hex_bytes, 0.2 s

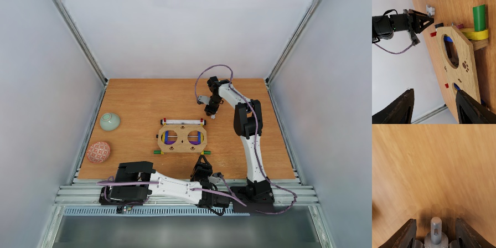R 144 840 580, -15 99 5, 38 1 92, 38. L 67 720 235, 6 34 94, -29 91 -31, 42. Camera 858, 0 86 51, 100 0 0

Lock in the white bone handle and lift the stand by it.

8057FF7FC80080080098E80080080080080080089B
